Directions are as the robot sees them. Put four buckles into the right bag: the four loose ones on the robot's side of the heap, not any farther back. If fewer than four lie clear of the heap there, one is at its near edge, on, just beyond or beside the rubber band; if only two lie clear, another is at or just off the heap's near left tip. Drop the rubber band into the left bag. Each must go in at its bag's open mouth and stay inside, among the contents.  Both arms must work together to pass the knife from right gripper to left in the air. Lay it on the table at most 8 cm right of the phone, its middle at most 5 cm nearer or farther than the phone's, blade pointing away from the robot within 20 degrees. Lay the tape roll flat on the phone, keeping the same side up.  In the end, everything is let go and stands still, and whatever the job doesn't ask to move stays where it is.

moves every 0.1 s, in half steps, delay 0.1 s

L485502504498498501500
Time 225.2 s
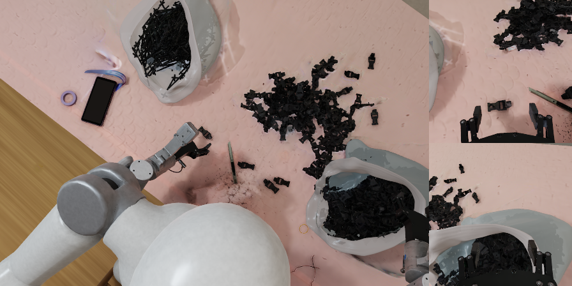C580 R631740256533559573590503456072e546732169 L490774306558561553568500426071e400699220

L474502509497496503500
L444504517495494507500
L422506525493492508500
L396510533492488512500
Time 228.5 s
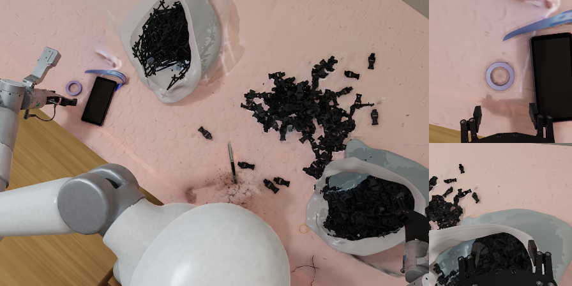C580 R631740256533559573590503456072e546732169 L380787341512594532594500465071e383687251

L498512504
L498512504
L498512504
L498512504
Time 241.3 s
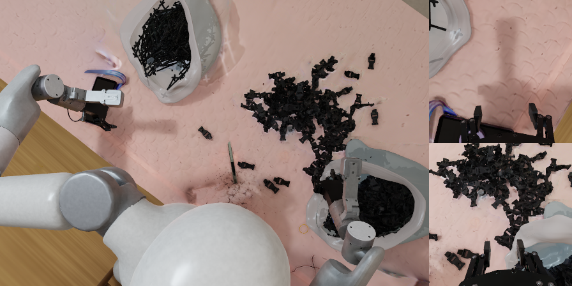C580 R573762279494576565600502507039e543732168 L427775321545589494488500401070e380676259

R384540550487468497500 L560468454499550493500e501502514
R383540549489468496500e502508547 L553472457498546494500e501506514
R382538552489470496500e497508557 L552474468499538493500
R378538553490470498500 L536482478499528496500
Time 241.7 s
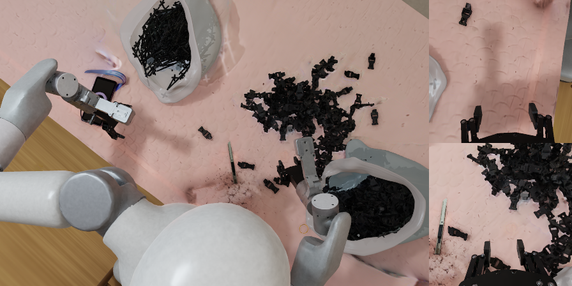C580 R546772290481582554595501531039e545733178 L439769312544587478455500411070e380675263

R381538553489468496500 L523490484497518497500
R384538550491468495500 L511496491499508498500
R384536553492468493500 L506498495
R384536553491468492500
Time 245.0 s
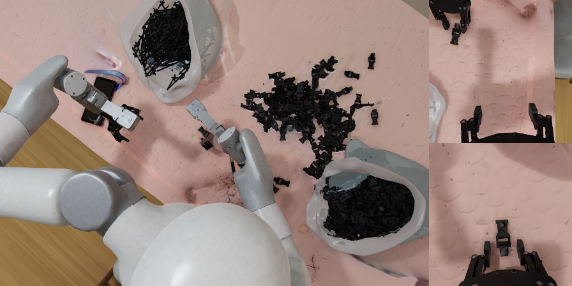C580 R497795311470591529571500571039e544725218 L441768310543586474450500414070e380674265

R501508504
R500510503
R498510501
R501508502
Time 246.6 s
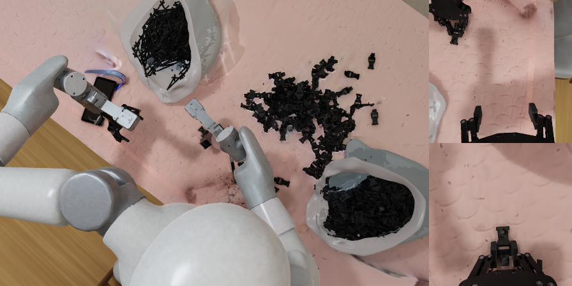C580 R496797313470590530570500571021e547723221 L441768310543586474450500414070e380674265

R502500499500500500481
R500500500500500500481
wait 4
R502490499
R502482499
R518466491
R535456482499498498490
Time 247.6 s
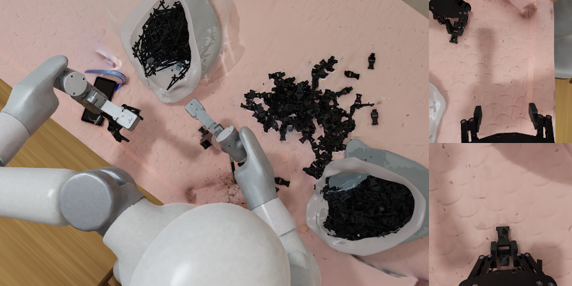C580 R496794312469590530570500571021e550723219 L441768310543586474450500414070e380674265

R568456466
R586454456500496497490
R610464445499496496490e603480453
R618466443498496494490
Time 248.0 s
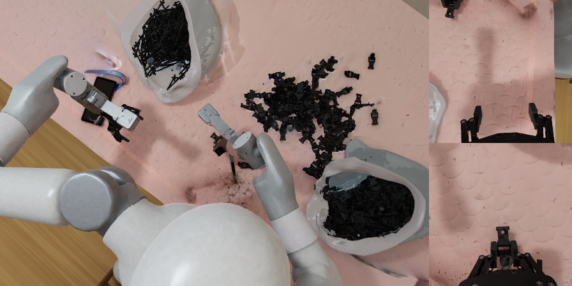C580 R513784301469591527568501574021e567720211 L441768310543586474450500414070e380674265

R627470441497496493490
R621468443498494494490
R622466445499494496490
R625466445498496494490
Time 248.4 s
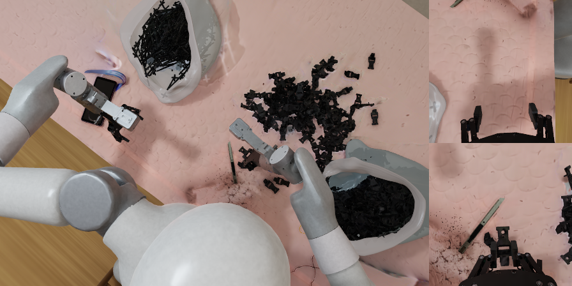C580 R536778289471593523564501577021e584712199 L441768310543586474450500414070e380674265

R626466446498498494490
R625464448498496494490e553452432
R629464450498496494490
R625466451499496496490
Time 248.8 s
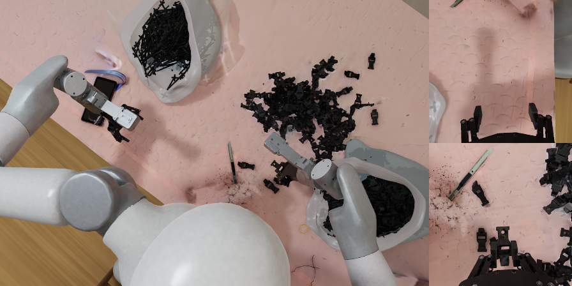C580 R557773279472594520561501579021e594704189 L441768310543586474450500414070e380674265

R626466452499496496490
R627466454498498494490
R631464455498498494490
R630464457498498494490e527434463
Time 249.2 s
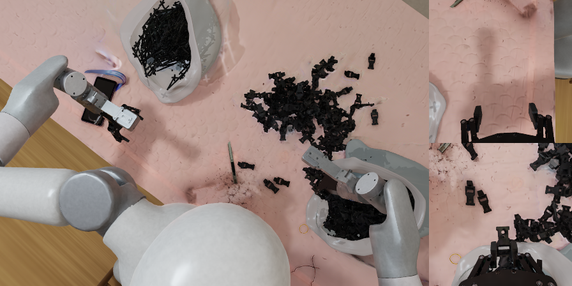C580 R581767269473595518558501582021e600694179 L441768310543586474450500414070e380674265

R631472458499498493490e523438471
R635476460498496491490
R628492461498498494490
R620504464499498496490
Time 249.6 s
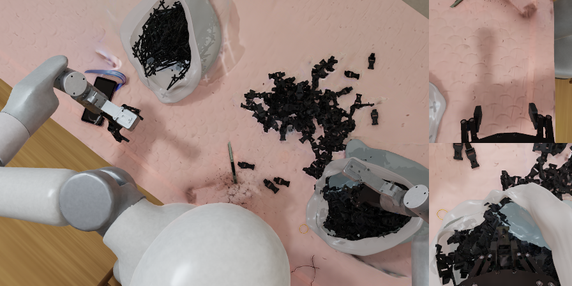C580 R609763260476596516555500584021e603685175 L441768310543586474450500414070e380674265

R599516469497498497490
R578522478e508484517
R541520490499498498490e508484517
R525510495
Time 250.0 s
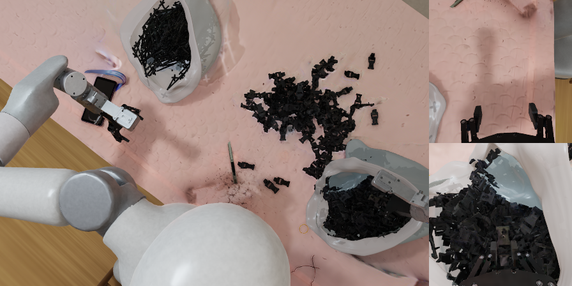C580 R622767256477596514554501584021e604683175 L441768310543586474450500414070e380674265

R508504504502498499518
R501502502500500500519
R497500503500500500516
Re504488505
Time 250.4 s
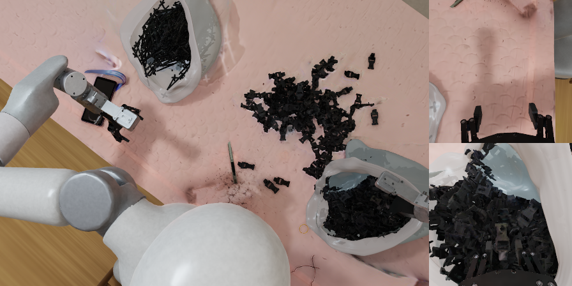C580 R623768256478596514554500584038e604682176 L441768310543586474450500414070e380674265

Re504488505
R503496503
hold
hold
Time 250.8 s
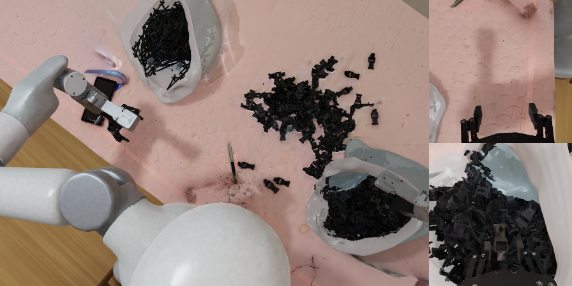C580 R623768256478596514554500584038e605681177 L441768310543586474450500414070e380674265

hold
hold
hold
hold
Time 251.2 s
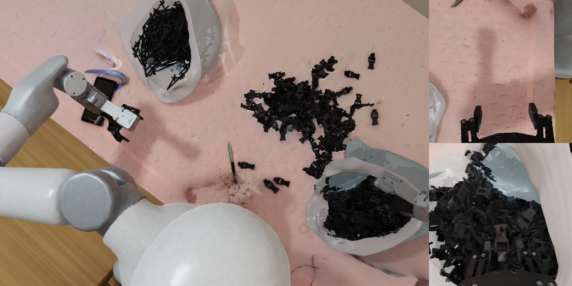C580 R623768256478596514554500584038e605681177 L441768310543586474450500414070e380674265

hold
R494496499500500500494
R489490499500500500494
R465488498500496500500
R443488500
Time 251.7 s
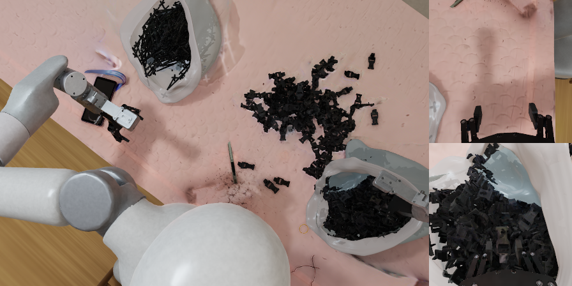C580 R620766256478596514553500585033e605680176 L441768310543586474450500414070e380674265

R414500502499492498500e501484486
R397512503499490498500e501488492
R392522510499488498500
R392532516500488500500
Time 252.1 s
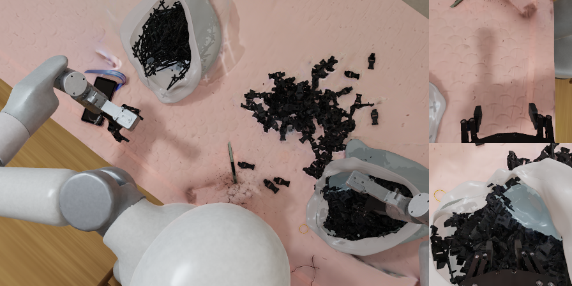C580 R601768258478597513548499587033e605680175 L441768310543586474450500414070e380674265

R388544521498488501500
R388548527498488501500
R388550534498488501500
R389552538498488501500
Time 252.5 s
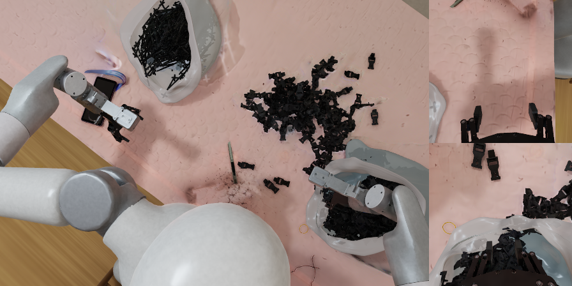C580 R578778265478597511541499591033e603686183 L441768310543586474450500414070e380674265

R403546540498488501500
R417542537498490501500
R445532527500494500500
R460522517500494500500
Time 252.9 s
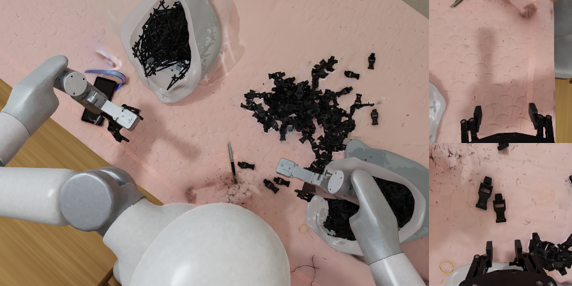C580 R564785271477597509536500593033e601692192 L441768310543586474450500414070e380674265

R482512507
R491504502
hold
hold
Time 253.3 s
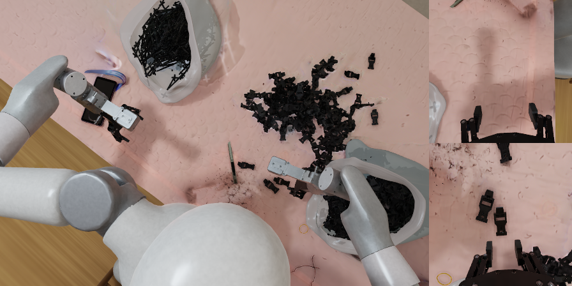C580 R562786272477597509535500594033e600693194 L441768310543586474450500414070e380674265

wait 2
R500506500
R500512500
R497524500500498500500
R493532501500496500500
R490538498
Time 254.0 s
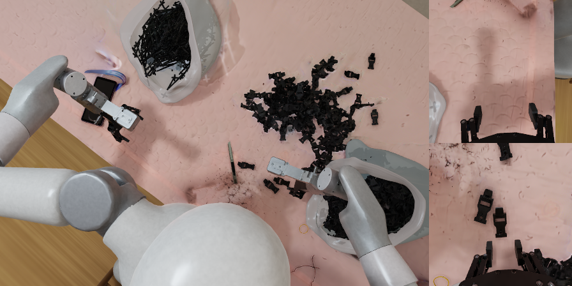C580 R562791272477597509534499594033e598695195 L441768310543586474450500414070e380674265

R490538500498496501500
R492530499
R493520501
R496512501
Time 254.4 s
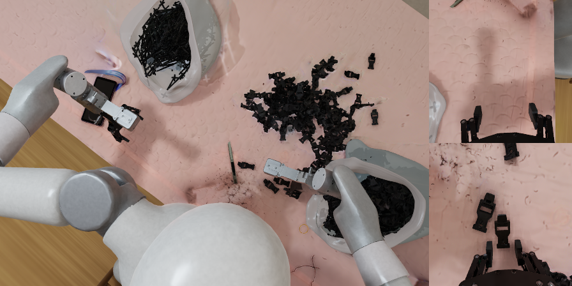C580 R561797272477597508532500595033e597698197 L441768310543586474450500414070e380674265

R497508500
R498502501500498500468
R499500498500498500468
R500500500500500500480
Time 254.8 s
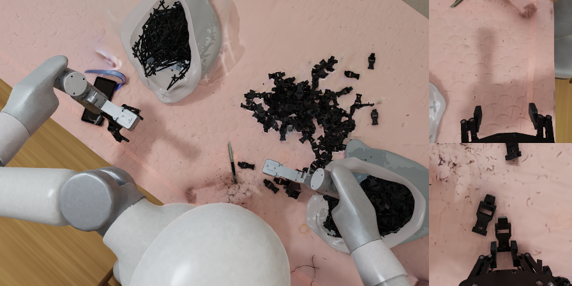C580 R560798272477597507532500595019e596698197 L441768310543586474450500414070e380674265

R500500500500500500483
R500498500500500500483
R500498500500500500483
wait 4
R500492500
R500482500
R515464496
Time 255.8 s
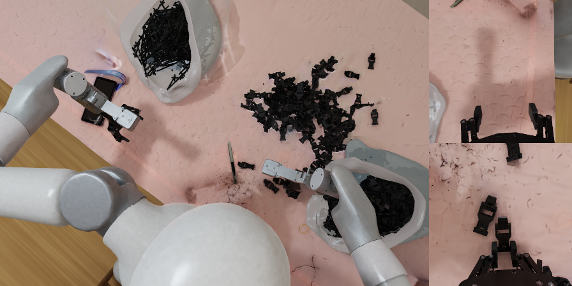C580 R560796272477597507531501595019e597697196 L441768310543586474450500414070e380674265

R528448493502504499490
R554436484502508499490
R571432476501508502490
R593434471502510499490
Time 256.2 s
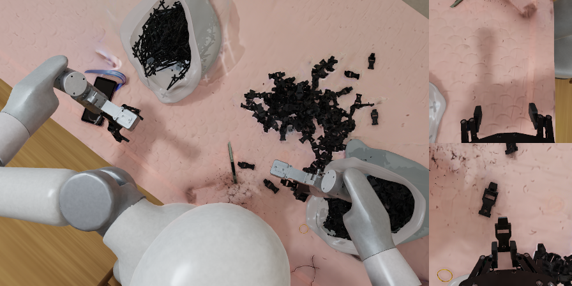C580 R570783267476597508535501594019e602690189 L441768310543586474450500414070e380674265

R600438468502510499490
R605444464502510499490
R608448462502512499490
R611454459502512499490
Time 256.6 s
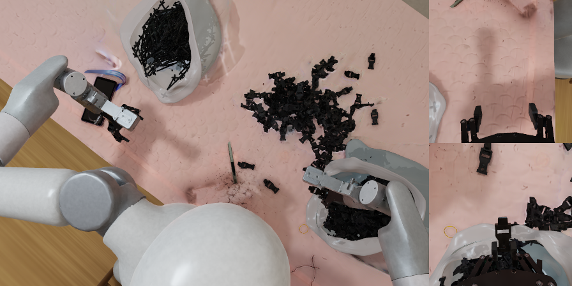C580 R587773261477597509540501592019e604682179 L441768310543586474450500414070e380674265

R615460458500512497490
R611470459500512497490
R606476463502512499490
R587490468500510500490
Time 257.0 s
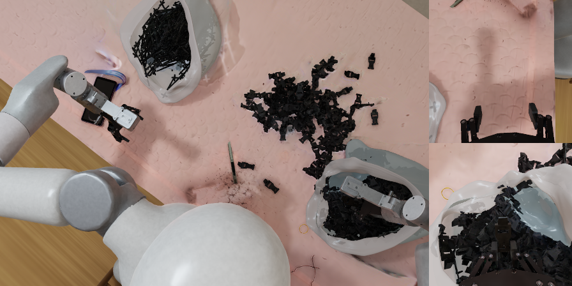C580 R608767253478597511546500589019e605677172 L441768310543586474450500414070e380674265

R569500475500508500490
R540508486
R522510492
R507506497500500500521
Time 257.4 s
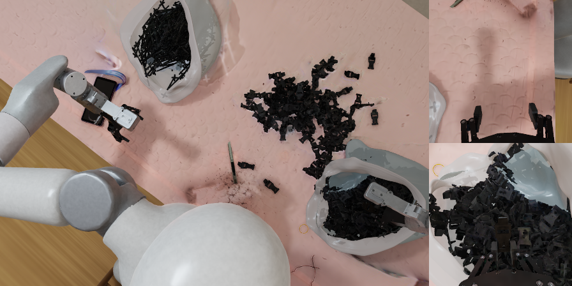C580 R618768249478597512549500587020e605676170 L441768310543586474450500414070e380674265

R502504499500500500521e504486505
R498502501500500500517e504486505
R505498503
R503498503
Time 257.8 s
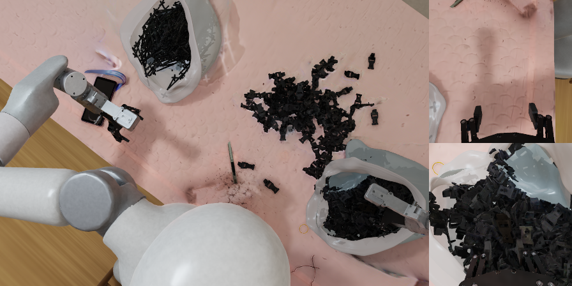C580 R618768249478597512549500587038e605675171 L441768310543586474450500414070e380674265

hold
hold
hold
R494496502
R487492506
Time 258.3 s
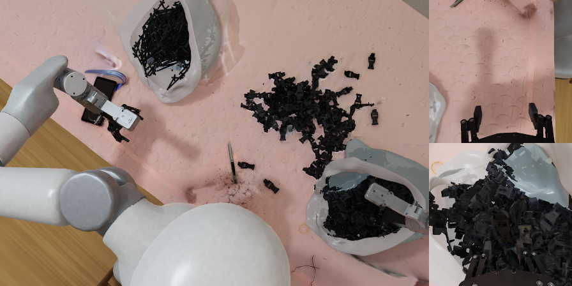C580 R617768249478597512549500587038e605675170 L441768310543586474450500414070e380674265

R460492511501504502500
R440496515503508503500
R412508522504508505500
R393522527503508507500
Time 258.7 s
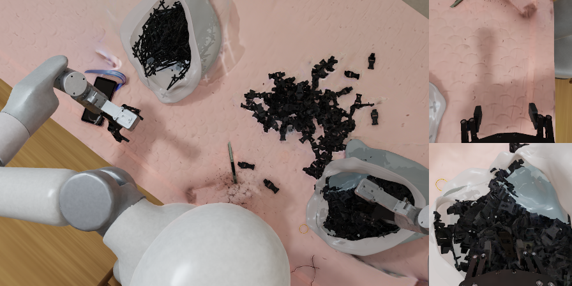C580 R606768253478596515554499584038e605676170 L441768310543586474450500414070e380674265

R379534529503508507500
R377540530503508507500
R373542528502508509500
R375542530503508507500
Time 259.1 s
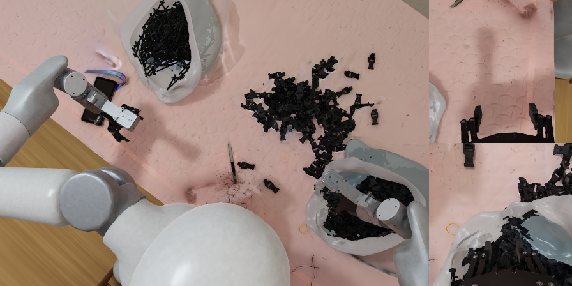C580 R581776260475595520561499579038e604683173 L441768310543586474450500414070e380674265

R372542529503508507500
R373544528503508507500
R384540525503508507500
R395534520502506509500e471566521
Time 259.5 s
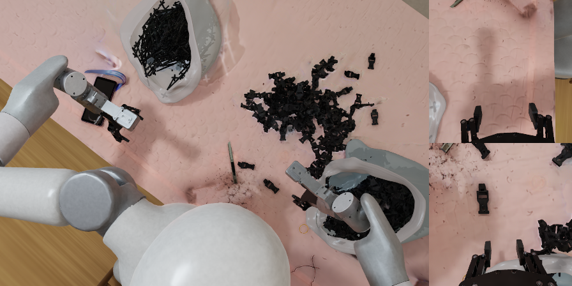C580 R559784267473593525566499575038e601692178 L441768310543586474450500414070e380674265

R426524514502504506500e474552513
R447516507
R473508501
R488500502
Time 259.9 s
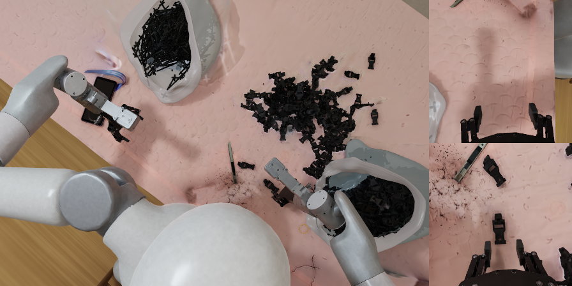C580 R550787268472592526567500574038e597699181 L441768310543586474450500414070e380674265

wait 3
R497506503
R495510504
R491522505498498501500
R488532504498496501500
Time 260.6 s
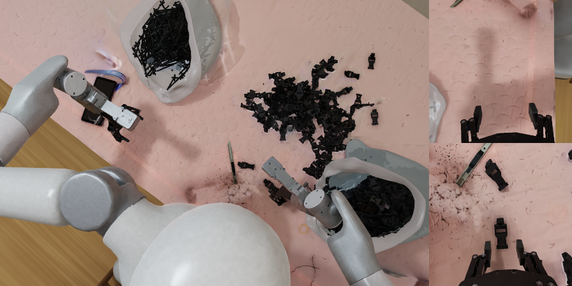C580 R549788269471592526567500574038e597700182 L441768310543586474450500414070e380674265

R487538506
R487538506500496500500
R488530504
R491524502
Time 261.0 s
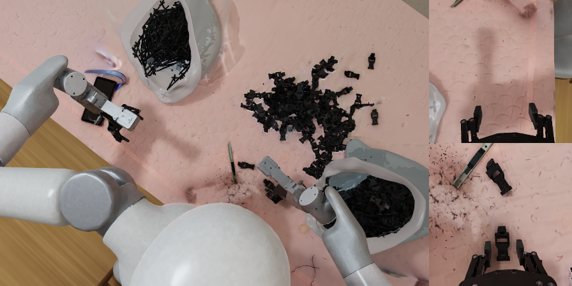C580 R547795270471592525565500576038e595703185 L441768310543586474450500414070e380674265

R496514501
R497510500
R498506501500500500463
R500504500500500500463
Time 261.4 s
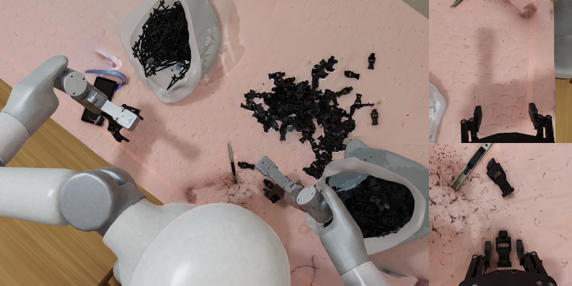C580 R546797271471592525565500576026e594704186 L441768310543586474450500414070e380674265

R499502498500498500475
R499502498500500500480
R502502499500500500480
R502502499500500500480
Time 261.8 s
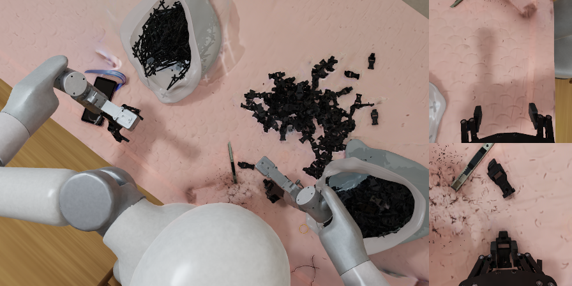C580 R546797271470592525565500576021e595703186 L441768310543586474450500414070e380674265

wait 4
R502490499
R502480499
R521462494499498498490
R537448488499496498490
R573440479499494496490
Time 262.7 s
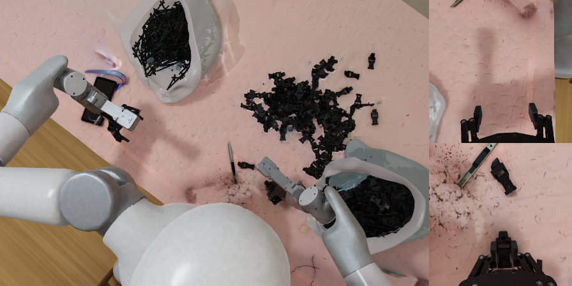C580 R551790268470593523563502578021e598698182 L441768310543586474450500414070e380674265

R594436470498492494490
R619440468498492491490
R624442469498492491490
R632444473497492490490e513452459
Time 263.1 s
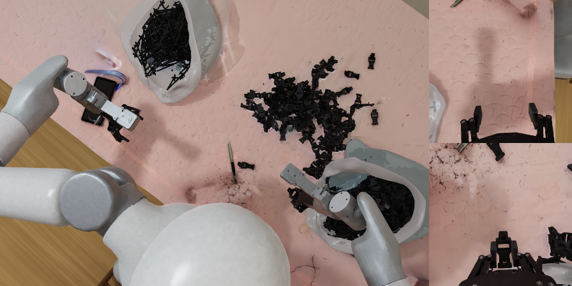C580 R569780261471594519558501582021e602688176 L441768310543586474450500414070e380674265

R633444477497492490490e509460467
R630444485499492493490
R633444490498492491490
R634452497498494491490
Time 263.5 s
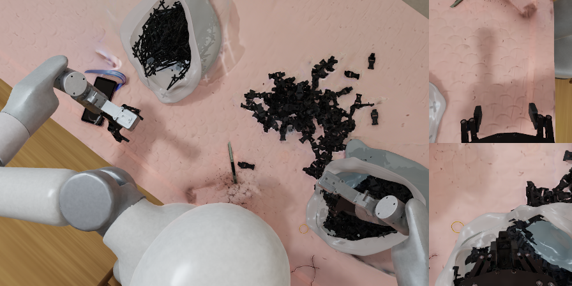C580 R594770256475596513551501586021e604681172 L441768310543586474450500414070e380674265

R629462504499492493490
R606480507499494493490
R581492511501496494490
R543502509
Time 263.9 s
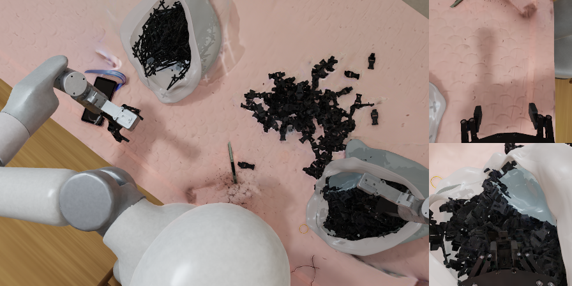C580 R616766256478597511547500588021e605678175 L441768310543586474450500414070e380674265

R522508505499498498490
R507506505499498498518e504484515
R499500506500500500518e506478511
R503496503502498499515
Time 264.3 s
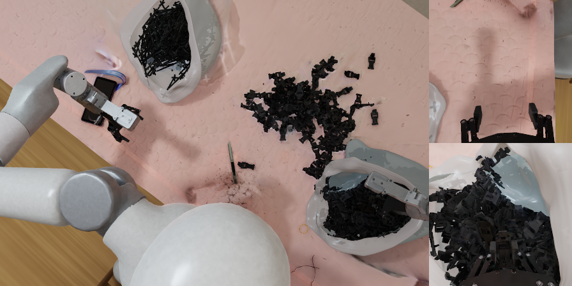C580 R619768256479597510547501588034e606677178 L441768310543586474450500414070e380674265

R502494506
R500496503
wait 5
R493494501
R487490503
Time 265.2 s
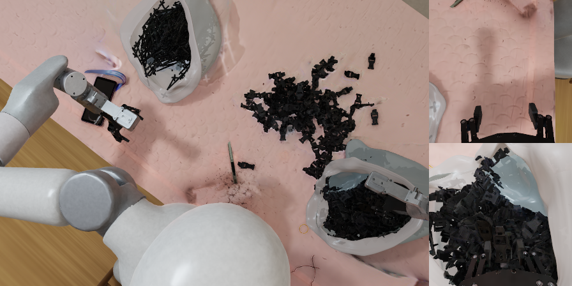C580 R618767257479597511546500589038e606675178 L441768310543586474450500414070e380674265

R461486506500498500500
R438484509500496500500
R410492516500492500500
R394504519499492498500e503494510
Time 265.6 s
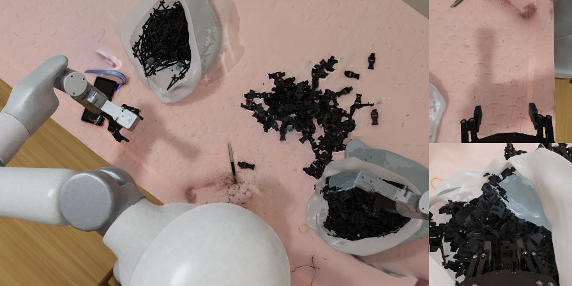C580 R604764259479597510544500590038e606675178 L441768310543586474450500414070e380674265

R381520522499490498500e502502524
R376528525500488500500
R377534530500488500500
R375538530497488500500
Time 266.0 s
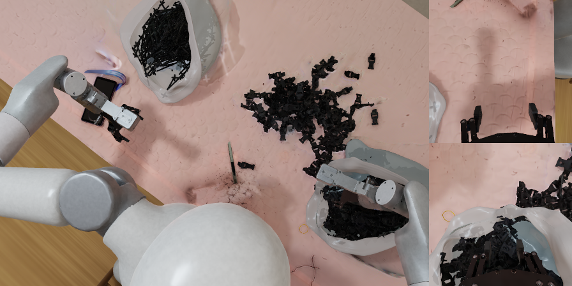C580 R584769264480598509540499592038e606677183 L441768310543586474450500414070e380674265

R373538534498488501500
R374538538498488501500
R377540538498488501500
R376538544500488500500
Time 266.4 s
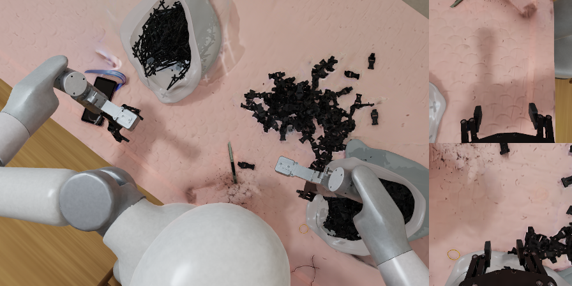C580 R561776272480598507533500594038e602685197 L441768310543586474450500414070e380674265

R380538546500490500500
R380538549498490501500e441560583
R393536546498490501500e440556575
R400530542498492501500
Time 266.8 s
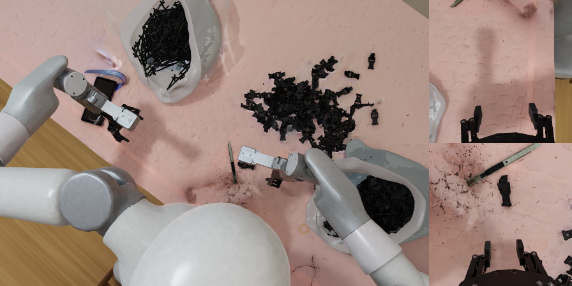C580 R539783281481598506528500596038e594693212 L441768310543586474450500414070e380674265

R431520530
R452514521
R479510509
R491504502
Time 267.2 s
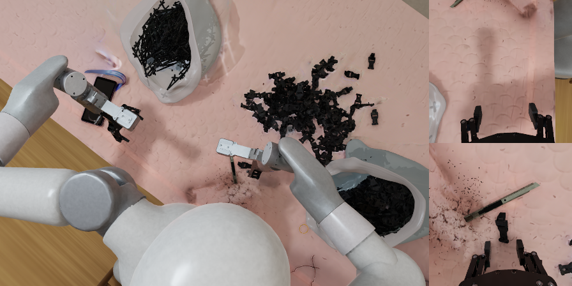C580 R530786286481598505526500597038e587698220 L441768310543586474450500414070e380674265

hold
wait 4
R497508500500498500500
R496514501
R493524501500496500500
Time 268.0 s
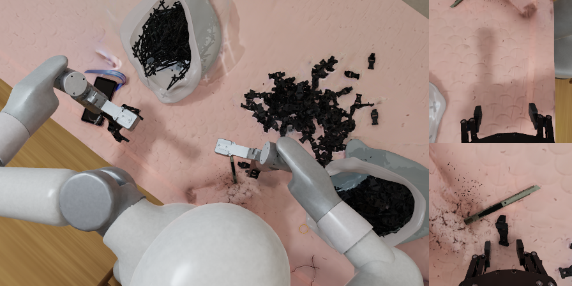C580 R529787286481598505525500597038e586699220 L441768310543586474450500414070e380674265

R491532502
R490538500498496501500
R490538500498496501500
R493530501
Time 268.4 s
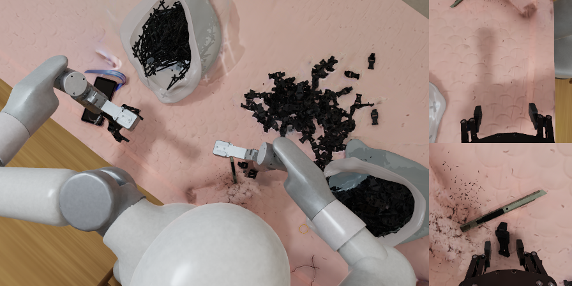C580 R528794286481598504523500597038e584701221 L441768310543586474450500414070e380674265

R493522501
R496512501
R496508501
R497504500500498500463
